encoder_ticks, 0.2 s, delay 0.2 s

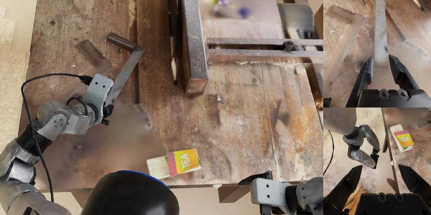R joints -43 -97 58 1 48 -24 78, 189 -202 102, -16 64 -75, 97 23 -1, 82. L joints -35 52 -11 -9 -89 67 42, 346 185 30, 64 -8 -77, -12 -99 0, 32. Camera -19 -10 857, 44 5 -89, 29 -95 9
1560,947,2709,2060,2599,1770,2941,82,1649,2641,1919,1946,1038,2811,2527,32

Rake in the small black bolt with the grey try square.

1560,947,2709,2060,2599,1770,2941,82,1968,2665,1972,1721,1253,2573,2389,0
